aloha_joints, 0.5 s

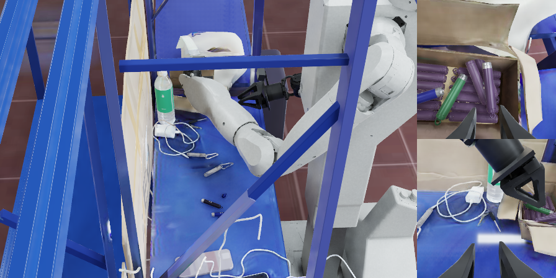R joints 54 -4 -4 128 -6 2 0, 298 -254 113, 97 0 -25, 0 -100 0, 23. L joints 37 -1 -67 -72 4 38 50, 428 -351 86, -19 -66 -72, -98 16 11, 23. Camera 503 1522 1564, -4 -74 -68, -100 5 0
[0.640, -0.010, -1.173, -1.265, 0.065, 0.668, 0.874, 0.25, 0.946, -0.078, -0.062, 2.227, -0.097, 0.032, 0.001, 0.26]

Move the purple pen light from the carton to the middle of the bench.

[0.637, -0.050, -1.187, -1.210, 0.059, 0.645, 0.859, 0.25, 0.946, -0.078, -0.062, 2.227, -0.097, 0.032, 0.001, 0.25]
